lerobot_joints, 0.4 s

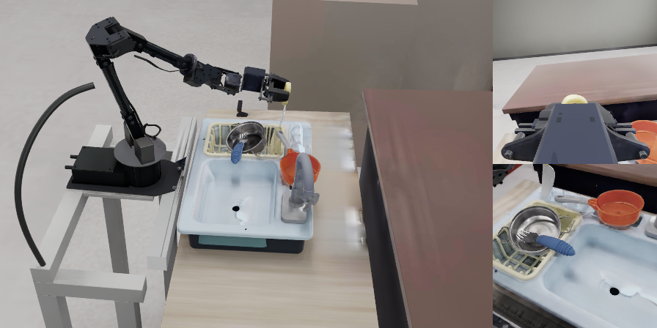R joints 33 -16 51 -127 41 146, 322 96 224, 99 0 -15, -2 -100 -9, 30. Camera 318 -1050 934, -6 78 -63, 100 7 0
{"j1.pos": 32.6, "j2.pos": -15.8, "j3.pos": 50.8, "j4.pos": -127.4, "j5.pos": 41.2, "j6.pos": 146.4, "grip.pos": 59}

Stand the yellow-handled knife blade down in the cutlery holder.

{"j1.pos": 32.6, "j2.pos": -14.8, "j3.pos": 51.7, "j4.pos": -127.8, "j5.pos": 40.8, "j6.pos": 146.9, "grip.pos": 0}
